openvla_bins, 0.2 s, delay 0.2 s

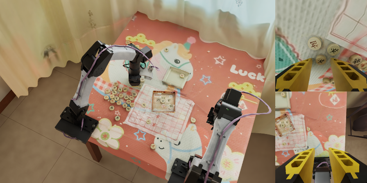R 341 130 1087, 15 24 96, 89 38 -24, 34. L -15 -62 1448, 0 53 85, 1 85 -53, 44. Camera 1223, 0 -52 -85

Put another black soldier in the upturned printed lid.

128 128 128 128 128 128 92 128 129 128 127 128 128 45
